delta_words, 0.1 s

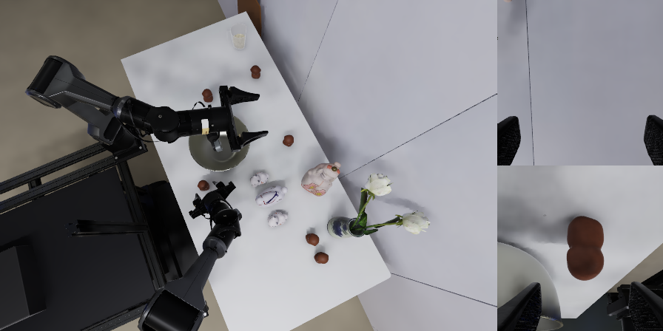R -137 857 118, -39 77 50, -80 -1 -60, 62. L 23 578 261, 95 23 21, -21 -1 98, 88. Camera 953, 0 97 23, 100 0 0

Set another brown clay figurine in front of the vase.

R left 7 down 19 away 8 tipaway 1 ccw 1 tipleft 1 open 1 L right 0 open 1
